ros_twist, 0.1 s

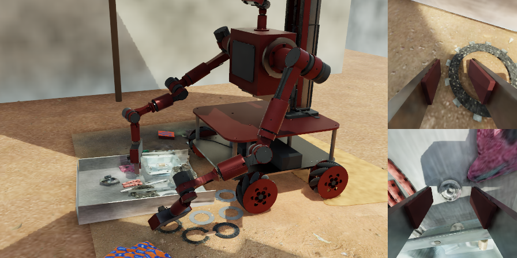R 576 -202 35, -1 0 -100, -35 -94 0, 54. L 601 318 21, 23 -63 -74, -94 -34 0, 38. Camera 949 1676 952, -32 -88 -34, -94 34 0

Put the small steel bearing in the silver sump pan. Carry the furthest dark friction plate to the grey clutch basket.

right_twist: {linear: {x: -0.008, y: -0.005, z: -0.014}, angular: {x: 0.00, y: 0.00, z: 0.00}}
right_gripper: {position: 0.052}
left_twist: {linear: {x: 0.000, y: 0.000, z: 0.000}, angular: {x: 0.00, y: 0.00, z: 0.00}}
left_gripper: {position: 0.038}
